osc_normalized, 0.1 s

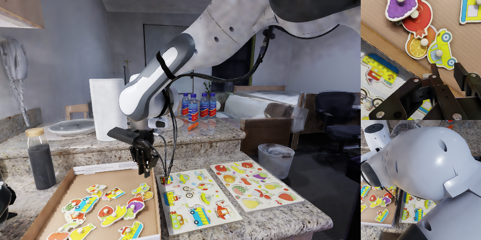R 580 286 73, -1 4 -100, 90 43 1, 27. Camera 10 421 413, 87 -43 -25, -44 -90 0

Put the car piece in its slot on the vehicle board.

[0.000, -0.003, 0.001, -0.005, -0.003, -0.002, 0.39]
